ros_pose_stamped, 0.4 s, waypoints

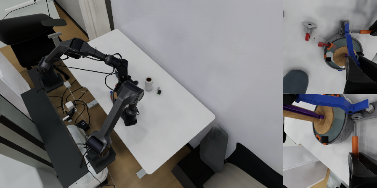R 244 -80 30, 13 74 -66, 20 -67 -72, 9. L 321 -20 124, -9 0 -100, -95 -29 9, 13. Camera -2 -611 1095, 34 43 -84, 78 -62 0
right_pose: {position: {x: 0.2440, y: -0.0798, z: 0.0300}, orientation: {x: -0.908, y: -0.067, z: -0.099, w: 0.402}}
right_gripper: {position: 0.0090}
left_pose: {position: {x: 0.3211, y: -0.0204, z: 0.1236}, orientation: {x: 0.801, y: -0.597, z: -0.036, w: 0.029}}
left_gripper: {position: 0.0131}

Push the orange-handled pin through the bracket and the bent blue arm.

right_pose: {position: {x: 0.2440, y: -0.0798, z: 0.0300}, orientation: {x: -0.908, y: -0.064, z: -0.099, w: 0.402}}
right_gripper: {position: 0.0000}
left_pose: {position: {x: 0.3219, y: -0.0209, z: 0.1218}, orientation: {x: 0.802, y: -0.596, z: -0.034, w: 0.031}}
left_gripper: {position: 0.0000}
